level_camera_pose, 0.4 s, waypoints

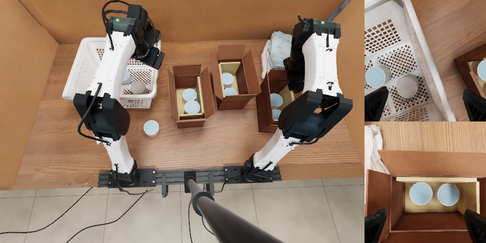R 443 580 376, 42 90 -6, -6 -4 -100, 90. L -134 576 476, 10 93 35, 91 6 -41, 90. Camera 790, 0 94 34, 100 0 0
R611645344542590494494496400090 L466644369510593535591506459090

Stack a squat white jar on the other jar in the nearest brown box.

R611645344542590494494496400091 L438653378494592539599502511091
